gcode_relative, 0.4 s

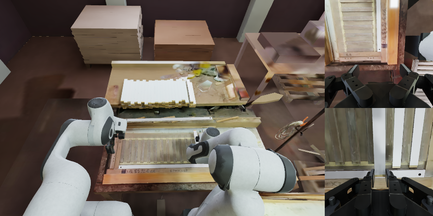R 343 -285 66, -2 0 -100, 0 -100 0, 21. L 328 225 315, -2 0 -100, -100 0 2, 85. Camera -87 0 1126, 63 -3 -78, -3 -100 2

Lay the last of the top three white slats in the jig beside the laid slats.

T1 G91 G1 X-0.5 Y0.0 Z-12.9 A-0.2 B0.6 C0.2 S10.2
